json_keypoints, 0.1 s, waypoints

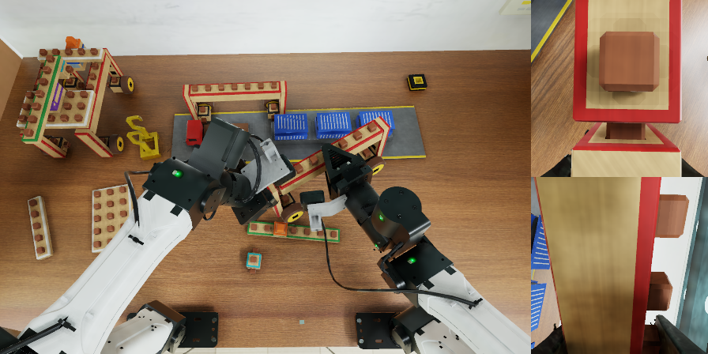R 314 -76 230, 87 46 -18, 11 18 98, 43. L 249 37 192, 15 -55 -82, -87 -46 14, 31. Camera 60 36 785, 36 1 -93, 0 -100 -1
{"right": {"points": [210.0, -131.6, 252.1, 310.7, -81.6, 199.6, 317.6, -70.5, 261.1]}, "left": {"points": [230.5, 102.8, 290.4, 226.8, 25.4, 195.3, 271.2, 49.1, 187.9]}}

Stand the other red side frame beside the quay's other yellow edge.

{"right": {"points": [205.7, -125.1, 251.1, 303.5, -63.0, 218.3, 305.8, -59.4, 237.9]}, "left": {"points": [232.9, 94.8, 292.0, 243.8, 18.5, 199.5, 261.5, 27.4, 196.4]}}
